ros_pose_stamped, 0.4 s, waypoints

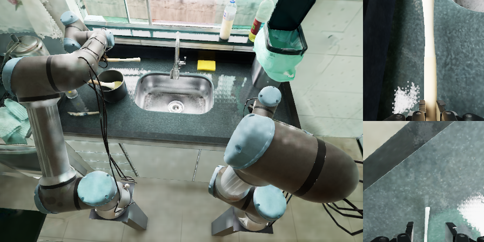R 419 -357 85, 29 -22 -93, 61 79 0, 45. L 774 511 75, 19 -24 -95, -98 -9 -17, 17. Camera -167 6 968, 52 2 -85, 7 -100 2
right_pose: {position: {x: 0.4191, y: -0.3572, z: 0.0849}, orientation: {x: 0.316, y: 0.930, z: -0.060, w: 0.179}}
right_gripper: {position: 0.0449}
left_pose: {position: {x: 0.7740, y: 0.5108, z: 0.0752}, orientation: {x: 0.722, y: -0.675, z: 0.151, w: 0.022}}
left_gripper: {position: 0.0173}

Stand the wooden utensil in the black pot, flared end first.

right_pose: {position: {x: 0.4191, y: -0.3572, z: 0.0850}, orientation: {x: 0.316, y: 0.930, z: -0.060, w: 0.179}}
right_gripper: {position: 0.0450}
left_pose: {position: {x: 0.7603, y: 0.4910, z: 0.1509}, orientation: {x: 0.589, y: -0.796, z: 0.118, w: -0.069}}
left_gripper: {position: 0.0003}
